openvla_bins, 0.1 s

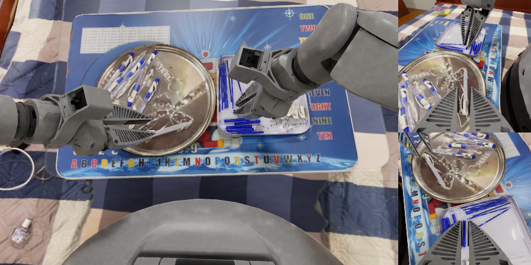R 90 -52 751, -31 20 93, 26 -92 28, 13. L -110 -10 712, 63 3 78, 31 91 -29, 25. Camera 729, -2 -30 -95

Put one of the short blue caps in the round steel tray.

127 129 130 128 128 128 30 117 133 117 127 129 128 56
